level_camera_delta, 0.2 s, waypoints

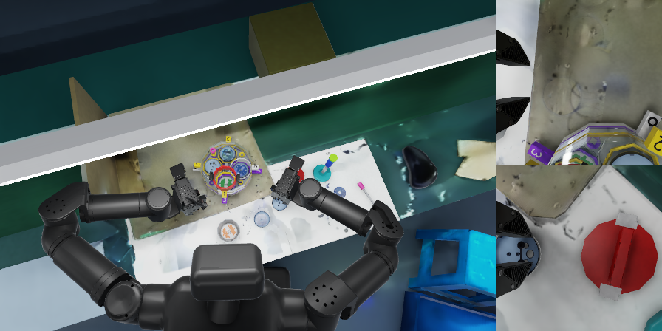R 143 1311 298, 0 100 0, 89 0 -46, 31. L -191 1233 243, 0 100 -1, 91 0 42, 41. Camera 1329, 0 95 32, 100 -1 0

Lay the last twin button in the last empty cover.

R500500500500500500515 L500500500500500500501
